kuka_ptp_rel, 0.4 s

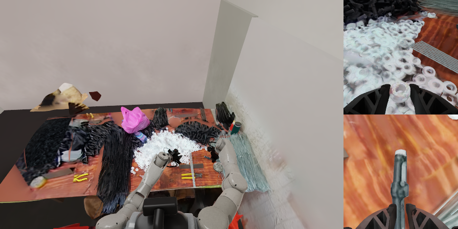R joints -30 -46 27 -40 -1 17 71, 512 -401 28, 10 17 -98, 88 -47 0, 12. L joints 58 -93 -59 -64 7 36 -32, 550 -131 51, 45 -64 -62, -82 -57 -1, 22. Camera -70 -45 1189, 70 -2 -72, -4 -100 -1

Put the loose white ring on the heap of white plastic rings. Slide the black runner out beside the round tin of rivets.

R: PTP_REL {A1 -1.34, A2 2.10, A3 -0.34, A4 -3.12, A5 3.94, A6 7.55, A7 -3.12}
R: GRIP(0.0)
L: PTP_REL {A1 -2.59, A2 -1.25, A3 -1.04, A4 4.34, A5 -0.07, A6 -0.22, A7 0.78}
L: GRIP(0.0)
